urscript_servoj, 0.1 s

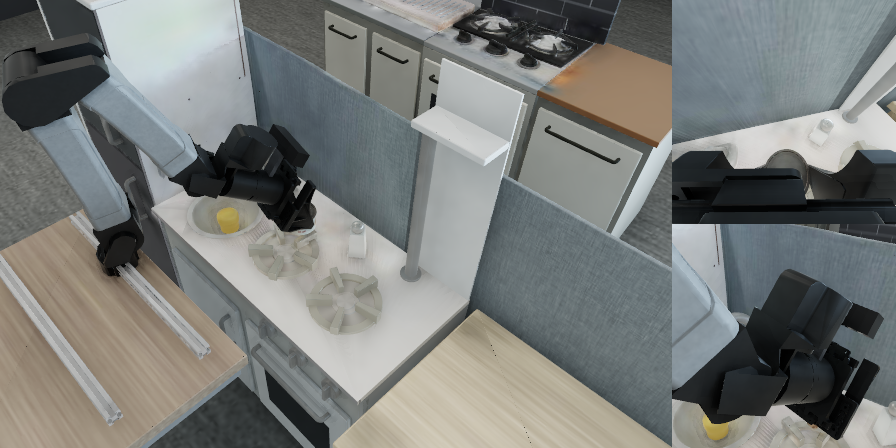R joints -22 82 20 26 -7 -4, 308 -103 71, 80 -19 -58, -24 -97 -2, 60. Camera -179 -695 796, 50 51 -70, 71 -70 0
servoj([-0.3781, 1.4249, 0.3541, 0.4529, -0.1212, -0.0644])
rq_move(49)

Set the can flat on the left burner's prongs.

servoj([-0.3971, 1.3574, 0.2718, 0.4599, -0.0653, -0.0396])
rq_move(100)
